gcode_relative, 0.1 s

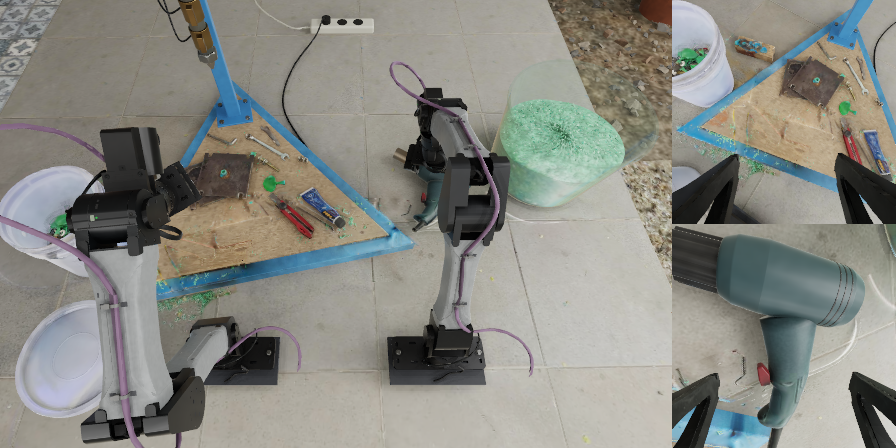R 441 -266 89, 9 -25 -96, -32 -92 21, 90. L 213 294 349, 59 31 -75, 53 -84 7, 66. Camera -138 -8 904, 46 0 -89, 0 -100 0

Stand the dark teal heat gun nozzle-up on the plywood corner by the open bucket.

T1 G91 G1 X0.0 Y0.0 Z0.0 A-0.1 B-0.2 C0.0 S89.6
T2 G91 G1 X-3.1 Y5.0 Z6.0 A1.2 B-0.4 C-0.4 S65.7
